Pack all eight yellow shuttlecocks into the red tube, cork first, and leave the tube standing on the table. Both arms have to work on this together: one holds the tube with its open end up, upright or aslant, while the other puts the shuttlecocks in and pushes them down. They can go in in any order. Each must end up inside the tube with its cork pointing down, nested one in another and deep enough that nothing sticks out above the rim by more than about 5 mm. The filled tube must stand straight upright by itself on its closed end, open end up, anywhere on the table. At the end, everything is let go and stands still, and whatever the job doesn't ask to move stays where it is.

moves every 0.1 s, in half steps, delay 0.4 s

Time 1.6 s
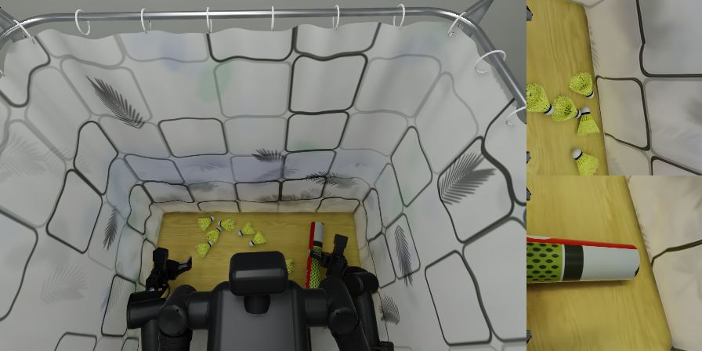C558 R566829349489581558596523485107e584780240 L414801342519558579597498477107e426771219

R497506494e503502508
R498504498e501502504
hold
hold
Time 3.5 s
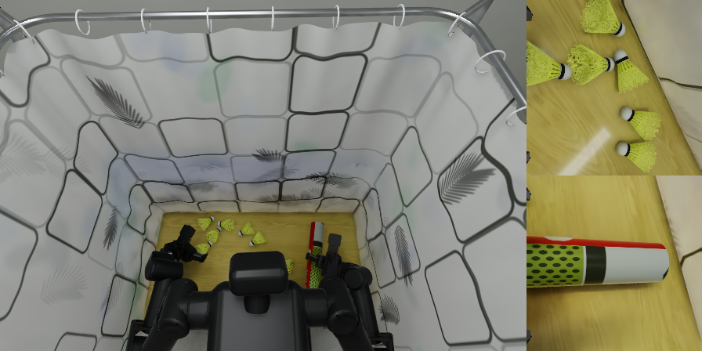C558 R563835345491589545597518484107e587782246 L429831356544582537575489435107e403787256

hold
hold
hold
hold
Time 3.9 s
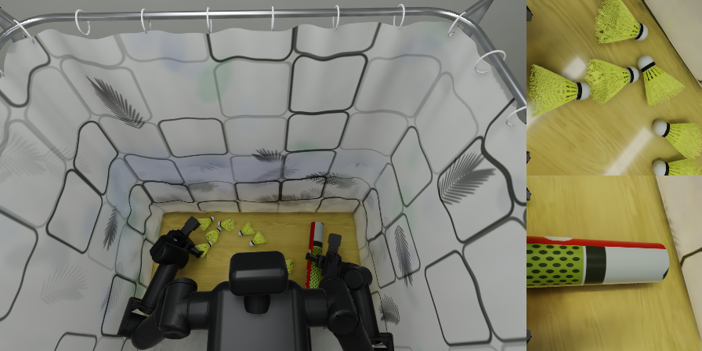C558 R563835345491589545597518484107e587782246 L423836360534591523570492429107e396785270

R496510501498500500494 L504508497498500500474
R492522503498500500494 L505518495496500503474
R491528506500500500495 L507522495496500503480
R491528506 L510522496496502503495
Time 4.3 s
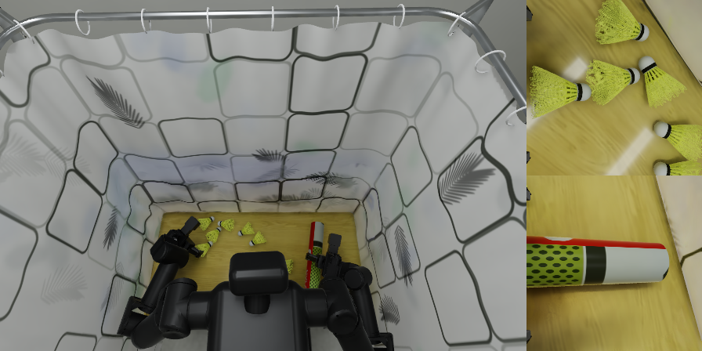C558 R563835345491589545597518484107e587782246 L423836360533592522570492429107e396785270

R491526506 L510522496
R491526509 L506524499
R494526513 L504524499
R496526513 L506526497
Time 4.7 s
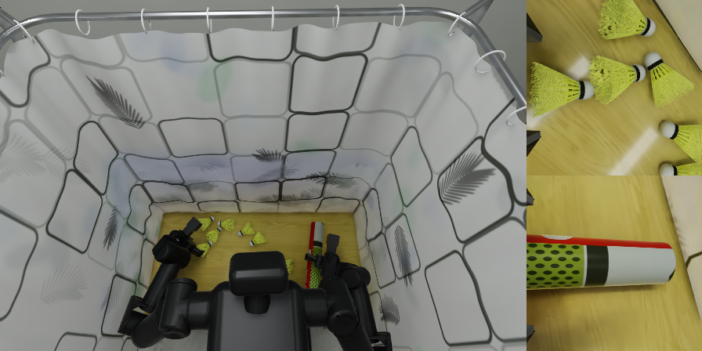C558 R562839346491589545597518484101e586783246 L424839359532593520570491429081e396785271

R496526513 L506526497
R496526513 L506528497
R497514509 L504518497
R498514511500502500489 L504518497
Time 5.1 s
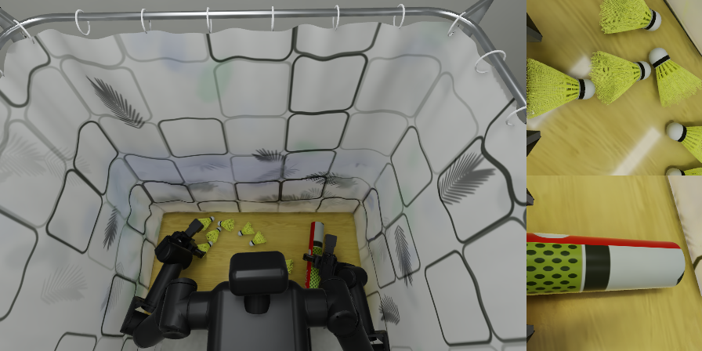C558 R561844348491589545597518484101e585784248 L424844359531593519570491429081e398786271

R498520514500502500489 L504520499
R496526515500500502491 L506526497
R497514509500500502460 L506516497498500498460
R500504502500500500460 L504508497498500498460
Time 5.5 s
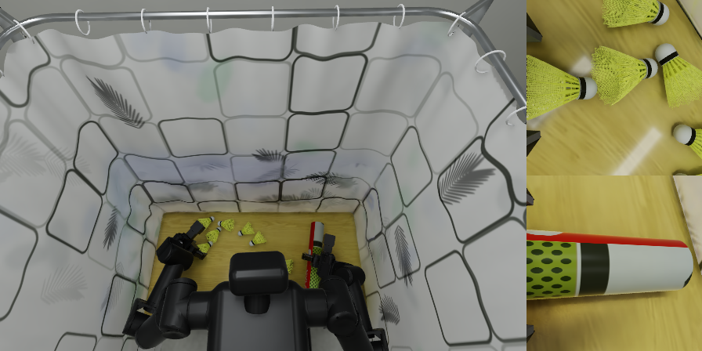C558 R560848350491589545597518484101e585785250 L425848359531593519570491429081e399787270

R500500502500500500460 L502500500500500500460
R500500502500500500460 L502500500500500500476
R502500502500500500460 L502500500500500500481
R502500500500500500460 L502500500500500500481
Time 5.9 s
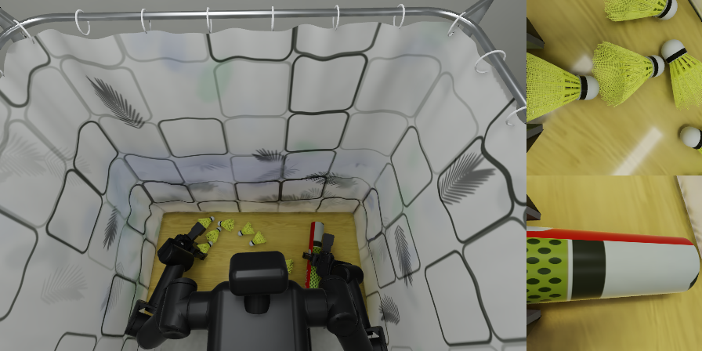C558 R559852352490589545597519483074e584786252 L425851359531593519570491429061e400788270

L502500500500500500481
R500490500 L497490496
R498482502503500504490 L493478493
R501478506505498503490 L489472492
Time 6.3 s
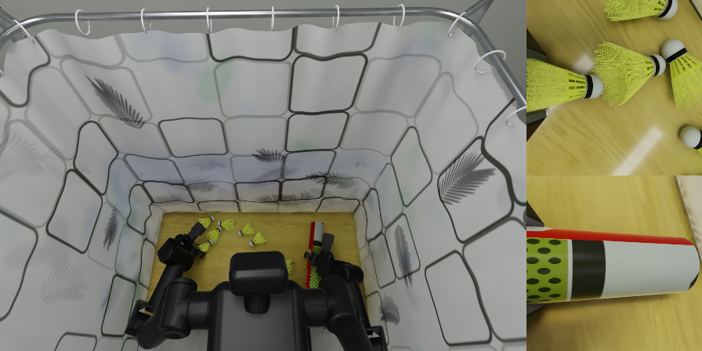C558 R559852352490589545597519483065e585786252 L425851358531593518570490429047e400788270

R501478504505498503490 L489472492
R501478504505498503490 L489472492
R500478502505498503490 L489472492
R500478502505498503490 L489472492
R500486502 L493480495
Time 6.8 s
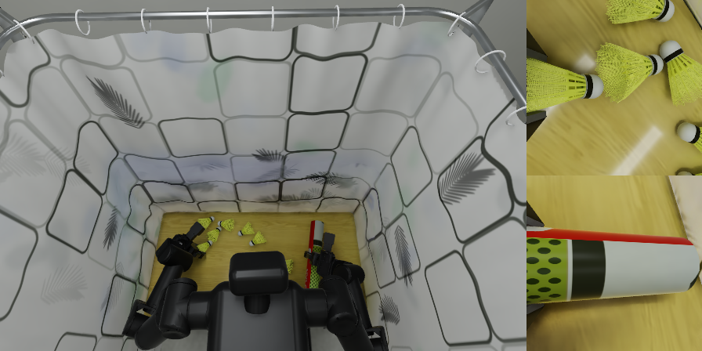C558 R559850352489588546597521484065e585786252 L425848357532593518570490429047e399787269

R499482506507496505490 L496490499
R495476509514494510490
R500472512518494511490
R499478506513496508490
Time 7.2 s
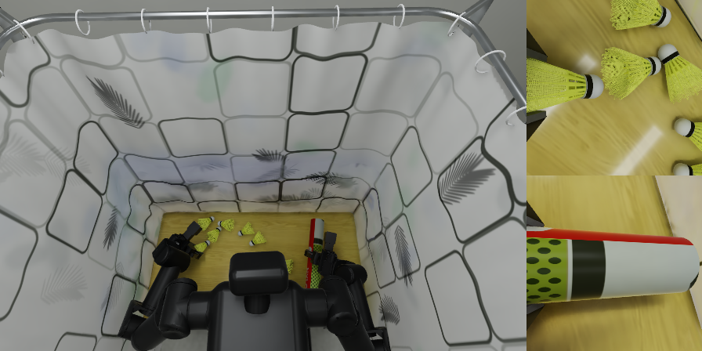C558 R559845353486586548596524486065e587785250 L423842356531593518570490429047e396785268

R501476508513496504490
R500472510515496506490
R500470510515496506490
R499472508515496504490
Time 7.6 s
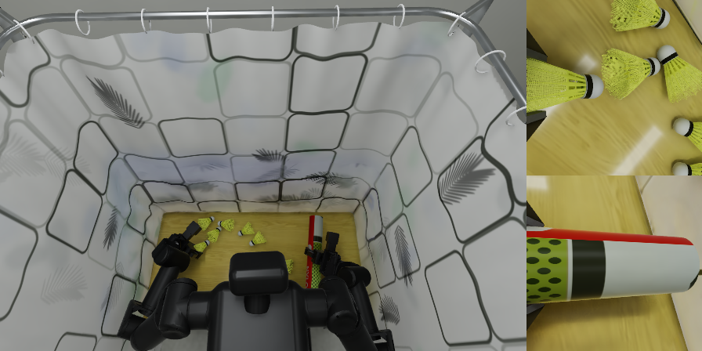C558 R557841355478581555595531492065e589782248 L422842355531593518570490429047e396785267

R499474508513496504490
R499474506512498502490
R500472510514498500490
R498470511514496502490
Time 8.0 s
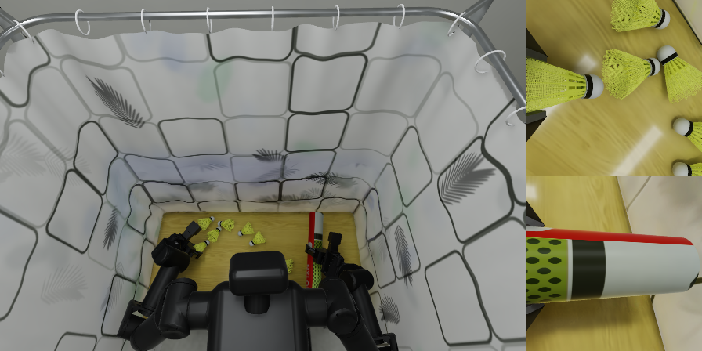C558 R557836358472573563593536499065e590779245 L422842355531593518570490429047e396785267

R498470511514496502490
R500470510516498499490
R499482504510498500490 Le508506497
R497482505508498501490 Le510506496
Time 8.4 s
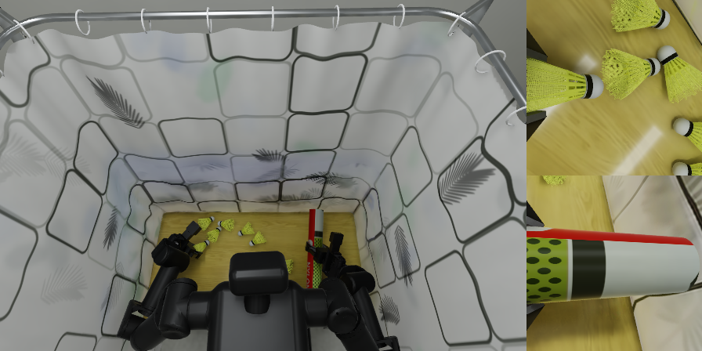C558 R556831359470567568593537504065e591777242 L422842355531593518570490429047e396785267

R497476509514498498490
R496470511516498497490
R493472507514496500490
R493472509514496500490
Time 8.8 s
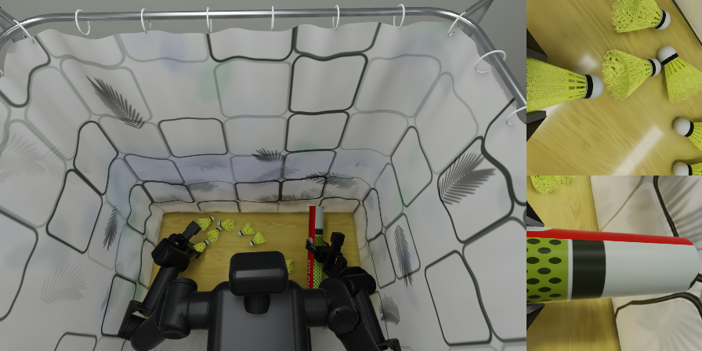C558 R556826361468560574592537510065e591776240 L422841355531593518570490429047e396785267

R495474509515498496490
R494472511517498495490
R491472509517496495490
R494474511515496496490
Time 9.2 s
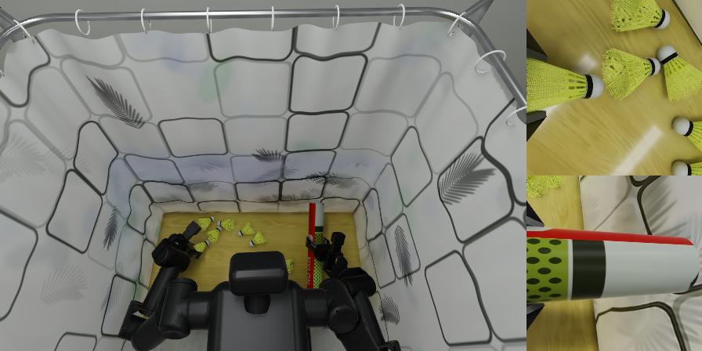C558 R556820364467552579593535515066e591775239 L422842355531593518570490429047e397785267

R495482507512498498490
R495480509514496496490
R496478511515496494490
R494476513517496491490
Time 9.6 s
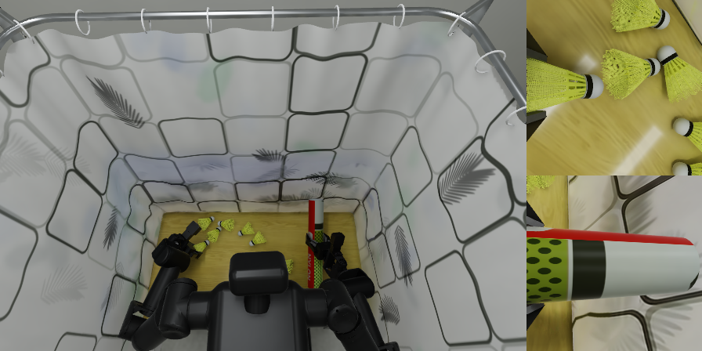C558 R555815366468544584594529521066e591774237 L422842355531593518570490429047e397786267

R494480511515496494490
R494478513519496493490
R495476517520494489490
R493478517520494489490
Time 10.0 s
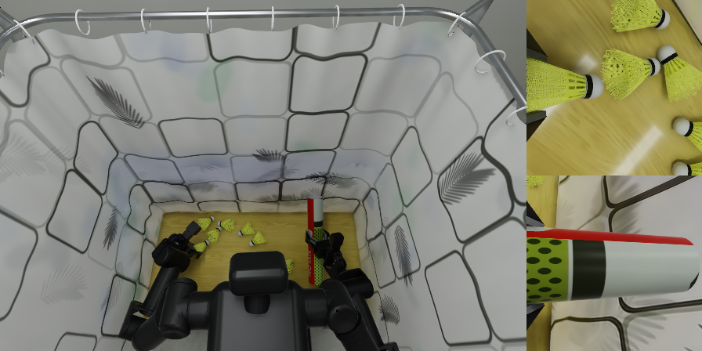C558 R554810368468536587594522526066e591774237 L422842355531593518570490429047e397786267

R493478521524494486490
R491480520524492484490
R493484517518494487490
R495488517518494487490
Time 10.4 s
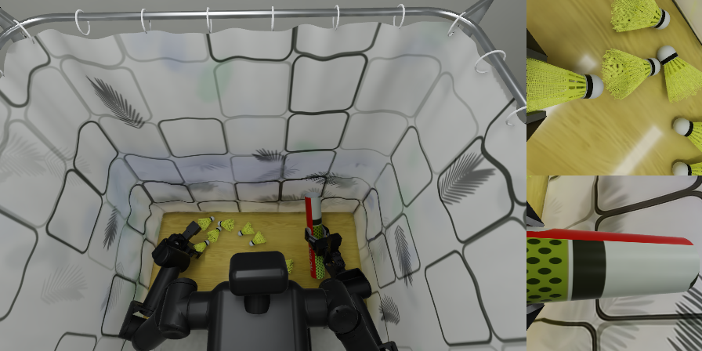C558 R554805371467526591594512531066e591775238 L422842355531593518570490429047e397786267

R493490517520492487490
R495492517520492487490
R495494517518494485490
R495496517516494485490
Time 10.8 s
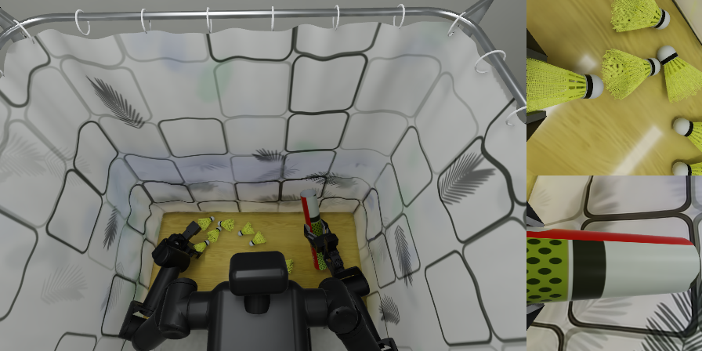C558 R552801375465516592593497536066e591777241 L422842355531593518570490429047e397786267

R494494515516494487490
R496496513513494490490
R496500511511494490490
R496500511511494490490
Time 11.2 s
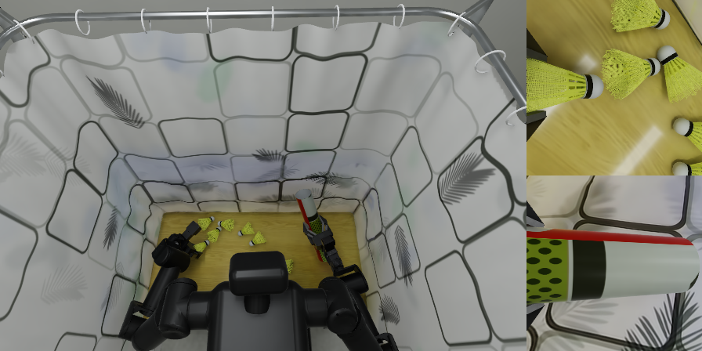C558 R551800378461507592590482539066e592779245 L422842355531593518570490429047e397786267

R496502511511496492490
R496500511511496492490
R496500511509496491490
R497498509507496493490
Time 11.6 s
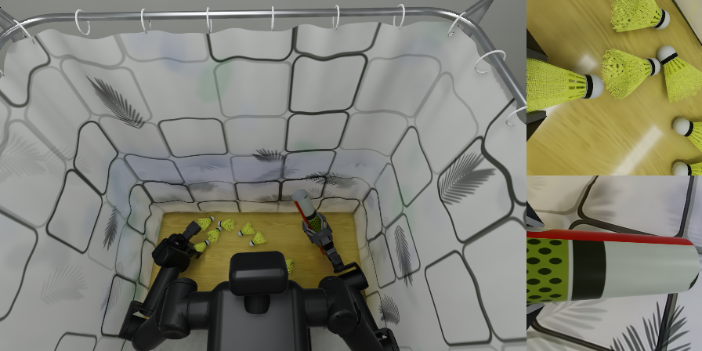C558 R551800381458502591587471541066e592781249 L422842355531593518570490429047e397786267

R497500509507496493490
R497504509509496493490
R495502509509496493490
R497502509509496493490
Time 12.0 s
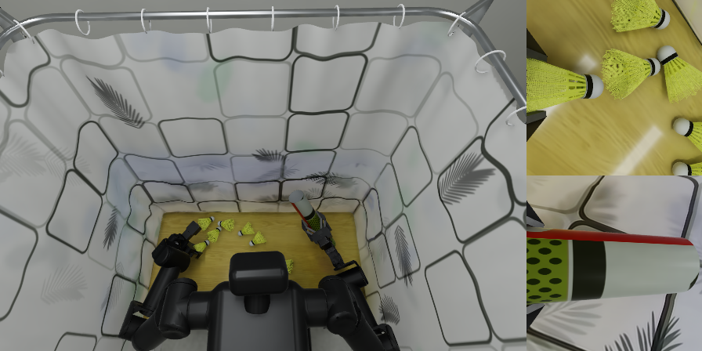C558 R550800383456499590584464541066e593782253 L422842355531593518570490429047e397786267

R498502511509496491490
R498504511509496491490
R497500509505496495490
R499500504
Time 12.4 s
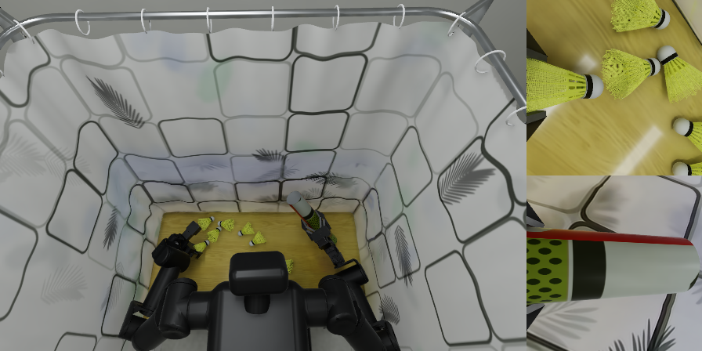C558 R549801384453496588580457541066e593783256 L422842355531593518570490429047e397786267

hold
hold
hold
hold
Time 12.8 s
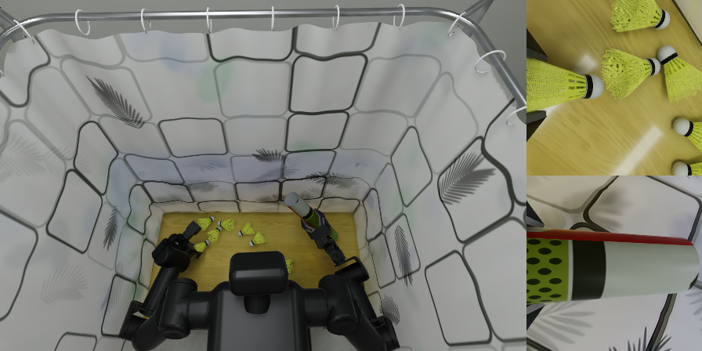C558 R549801386451495587577451541066e593784259 L422842355531593518570490429047e397786267

L507496507502502500490e503502504
L527484530510510498490e506506515
L556462560520524497490e512512535
L583438586528536498490e519516556
L608416604536544500490e524516573
L629392611545554503490e526514589
L645370607550562506490e530506601
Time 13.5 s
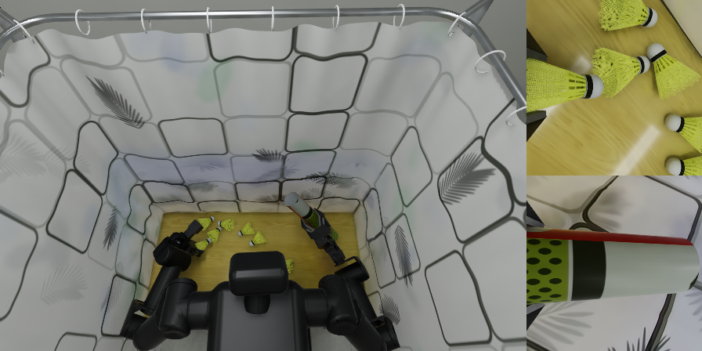C558 R549801386450494587577451541066e593784259 L426839359533592521566493425047e398786270

L653354595553568512490e534498612
L658342578558570519490e535486618
L657338558561570527490e536474622
L649342535560570535490e537462620
